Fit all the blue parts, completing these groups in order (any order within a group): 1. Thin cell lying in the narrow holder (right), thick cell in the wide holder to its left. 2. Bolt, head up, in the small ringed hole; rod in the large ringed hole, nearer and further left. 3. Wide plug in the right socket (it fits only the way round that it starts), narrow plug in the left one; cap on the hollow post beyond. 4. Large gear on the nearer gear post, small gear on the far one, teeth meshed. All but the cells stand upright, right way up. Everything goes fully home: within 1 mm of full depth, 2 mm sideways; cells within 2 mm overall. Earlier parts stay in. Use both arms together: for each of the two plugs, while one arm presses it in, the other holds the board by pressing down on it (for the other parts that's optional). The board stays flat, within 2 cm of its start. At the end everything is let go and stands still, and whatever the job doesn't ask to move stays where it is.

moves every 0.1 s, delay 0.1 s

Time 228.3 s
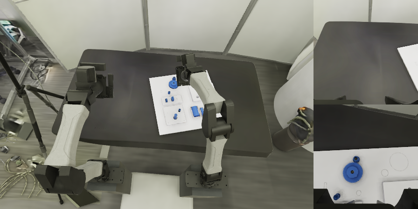C562 R539708391496582557599498510062 L439677362503566575600501495073

R519451483513504502512
R519454482513503502500
R521456477513503501500
R524454469512504501500
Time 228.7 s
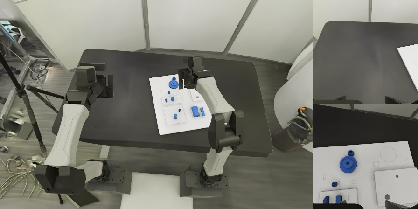C562 R545703382498581559600498507073 L439677362503566575600501495073

R519454481513503501500
R519455480513503501500
R521460472511503501500
R524461465511503501500
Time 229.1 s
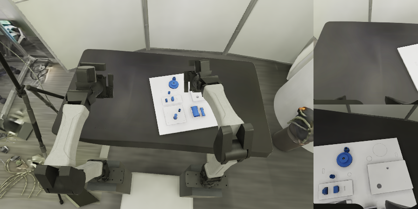C562 R550696374500578562600498503073 L439677362503566575600501495073

R518462476511502501500
R516462478511501500500
R515467478510500500500
R516469475510500500500
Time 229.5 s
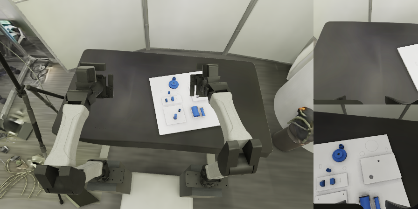C562 R556691366503577564600498498073 L439677362503566575600501495073

R514468479511500500500
R509470484510499500500
R507474486509499501500
R507477488509499501500
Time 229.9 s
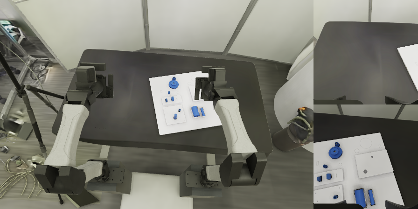C562 R560688361505575566600497496073 L439677362503566575600501495073

R506477488509499501500
R505476488509498500500
R505476489509498500500
R506476489509498500500
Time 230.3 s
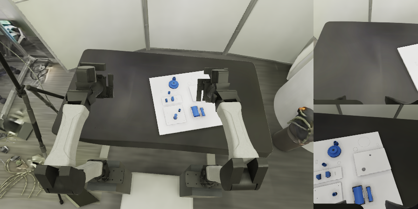C562 R561687358505575566600497495073 L439677362503566575600501495073

R505477490509498500500
R503479492509498501500
R502480494508498501500
R501481495508498501500
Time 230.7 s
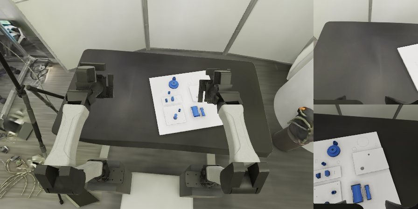C562 R562686357505575566600498495073 L439677362503566575600501495073

R501481496508498500500
R501480497509498500500
R501480497509498500500
R501482498508498500500
